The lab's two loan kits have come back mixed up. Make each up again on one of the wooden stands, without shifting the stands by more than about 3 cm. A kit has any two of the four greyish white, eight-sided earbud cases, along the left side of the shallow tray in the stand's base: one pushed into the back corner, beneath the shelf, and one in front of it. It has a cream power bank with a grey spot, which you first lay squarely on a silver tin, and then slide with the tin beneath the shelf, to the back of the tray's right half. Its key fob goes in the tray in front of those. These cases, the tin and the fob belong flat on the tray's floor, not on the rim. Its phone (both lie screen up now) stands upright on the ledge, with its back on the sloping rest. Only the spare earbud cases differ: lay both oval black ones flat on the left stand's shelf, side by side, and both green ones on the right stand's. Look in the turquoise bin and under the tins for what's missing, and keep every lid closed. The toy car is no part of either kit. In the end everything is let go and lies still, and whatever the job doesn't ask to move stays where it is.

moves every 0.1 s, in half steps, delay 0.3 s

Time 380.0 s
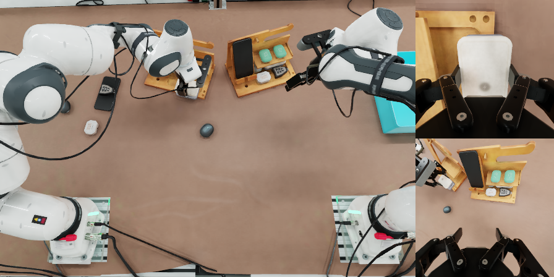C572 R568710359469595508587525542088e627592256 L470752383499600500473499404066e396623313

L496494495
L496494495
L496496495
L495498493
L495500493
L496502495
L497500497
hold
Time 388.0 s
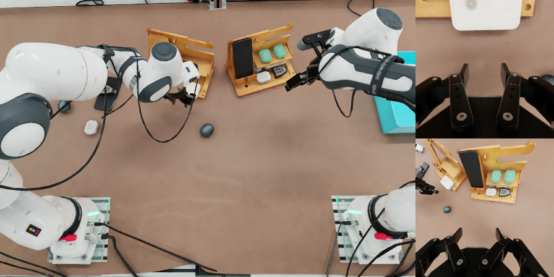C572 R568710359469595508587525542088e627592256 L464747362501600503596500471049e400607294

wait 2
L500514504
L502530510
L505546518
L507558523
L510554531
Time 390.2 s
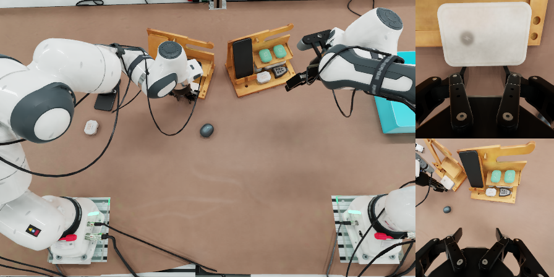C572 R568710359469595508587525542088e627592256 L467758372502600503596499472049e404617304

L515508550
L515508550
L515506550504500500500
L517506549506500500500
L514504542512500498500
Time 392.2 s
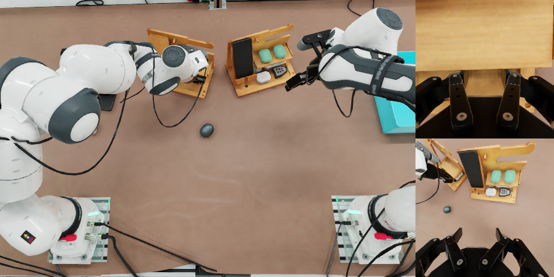C572 R568710359469595508587525542088e627592256 L475759396509594533595502470049e413625306

L497500499502496495500
L495500498502496495500
L495500498502496495500
L495500498502496495500
L495500498
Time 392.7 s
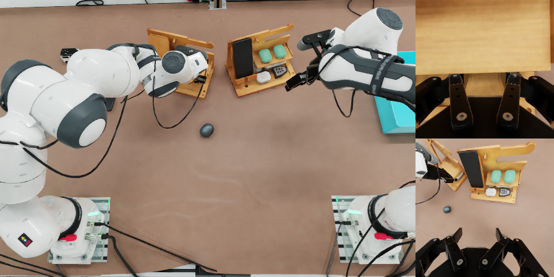C572 R568710359469595508587525542088e627592256 L476759397510592538595502470049e416625304

L497500497
L499500496
L499500496
L500500496
L499498496
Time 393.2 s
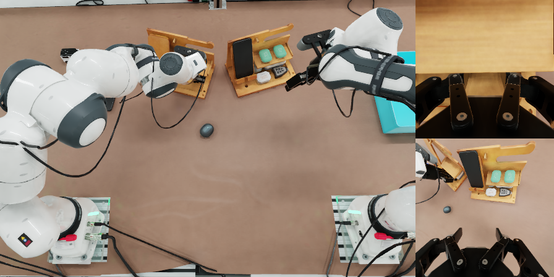C572 R568710359469595508587525542088e627592256 L475759397511591539596500471049e416625304

L499498496
hold
hold
hold
hold
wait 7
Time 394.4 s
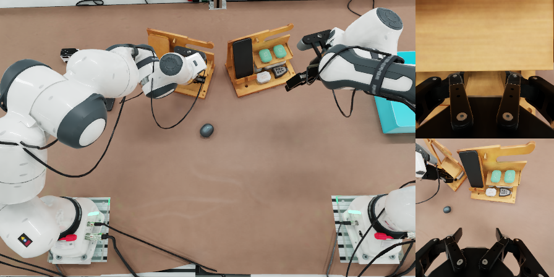C572 R568710359469595508587525542088e627592256 L475759397511591539596500472049e416625304

hold
L498488488
L492476473
L486452452
L482432436
L452418420496486500500
L425412409492472501500
L387428410486452503500
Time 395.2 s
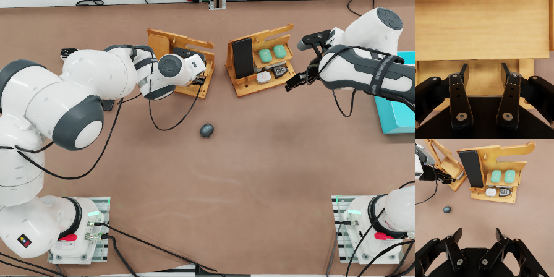C572 R568710359469595508587525542088e627592256 L474756393511591539596501471049e415621301

L363442415484438502500
L352458421481430501533
L351468424480428497533
L354476425481426494532
L358478426482424492521
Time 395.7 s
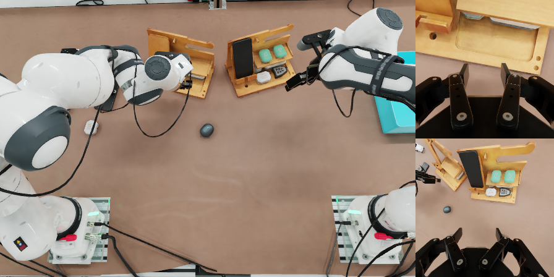C572 R568710359469595508587525542088e627592256 L458744379501594535600501495049e406607288

L360484425488422492509
L363486426490422491500
L363492428495422493500
L360496431500424496500
L358502436504424500500
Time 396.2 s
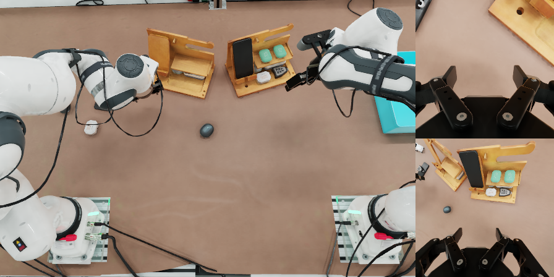C572 R568710359469595508587525542088e627592256 L428741366487596523590502543082e393598279

L357506439508424503500
L356510441508424505500
L357510445507426508500
L370516451507432508500
L382520459505438509500
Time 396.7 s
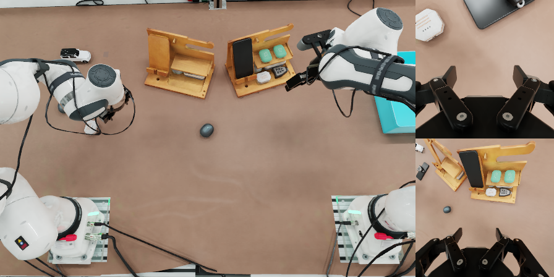C572 R568710359469595508587525542088e627592256 L403744353478596515562502579082e381594273

L416526476505456507500
L445532491504472505500
L472522506504486505500
L487518518503494503500
L494512524
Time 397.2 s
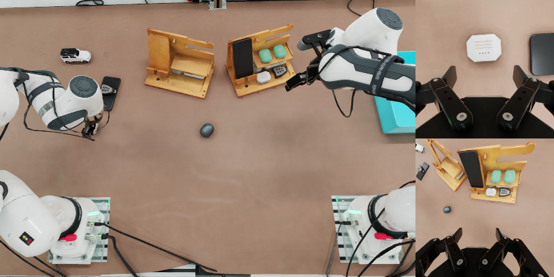C572 R568710359469595508587525542088e627592256 L378749341468595506521501598082e375594272

L497506525
L497504527
L497502527
L495502526
L495502521
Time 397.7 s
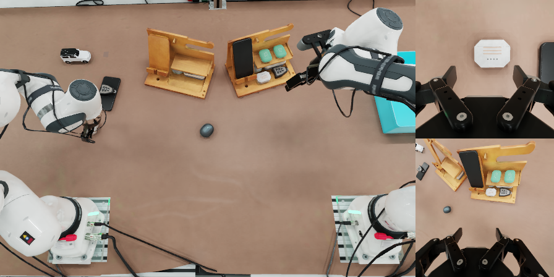C572 R568710359469595508587525542088e627592256 L376752339467594505517501598082e376594273

L497504514
L500502506
hold
hold
hold
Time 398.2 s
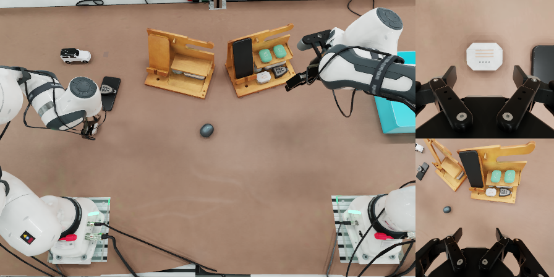C572 R568710359469595508587525542088e627592256 L376752342466594506517500599082e378594275

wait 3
L501496497
L501496497
L501496497
L501496497
L501496497
L501496497
L501496497
hold
L500498496
L499500496
L498500494
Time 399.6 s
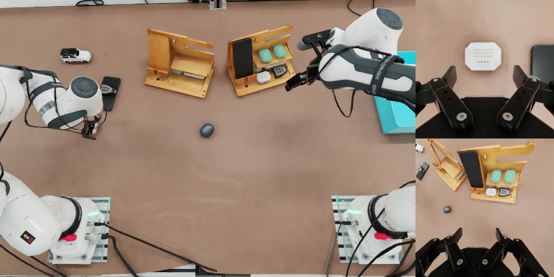C572 R568710359469595508587525542088e627592256 L376752343466594506517500598082e378595276

L498502494
L498500494
hold
hold
hold
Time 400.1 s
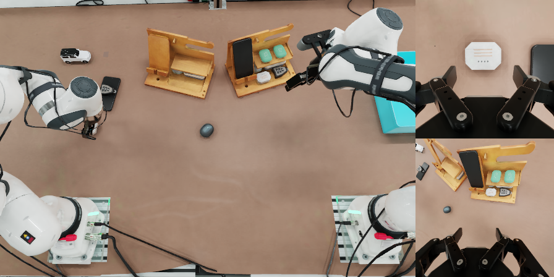C572 R568710359469595508587525542088e627592256 L376752342466594506517500598082e378595275

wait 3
L496512501
L492524501
L488538502500498500500
L484550504
L483556506
L484558508
L488548509
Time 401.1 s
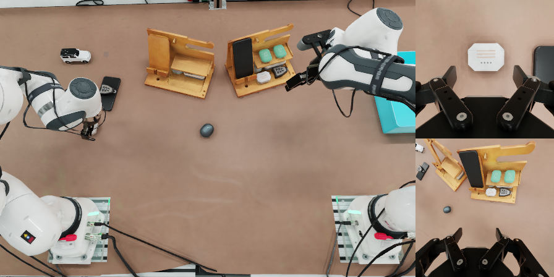C572 R568710359469595508587525542088e627592256 L375753341466594505517500599082e378595276

L492534514
L494524519
L495518521
L497516520
L496516519
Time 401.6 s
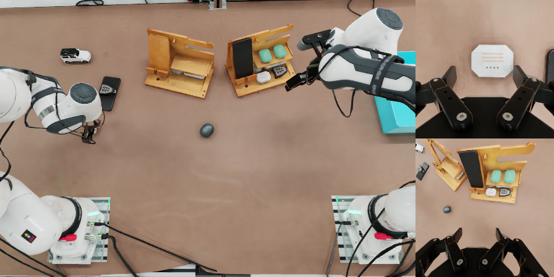C572 R568710359469595508587525542088e627592256 L373758340467594504516501599082e381597281

L495516515
L495514510
L498510505499500503460
L501504502498500501460
L502500499500500500460
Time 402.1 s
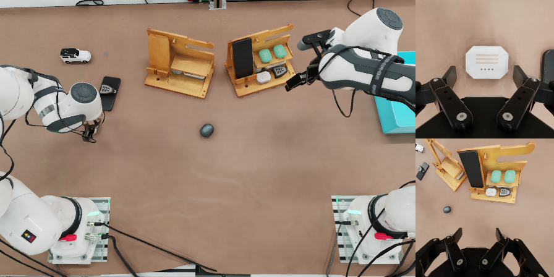C572 R568710359469595508587525542088e627592256 L373759342467594505516500599082e382597283

L506496498500500500460
L505496496500498500460
L505496496500498500460
L504496494500498500460
L502496495
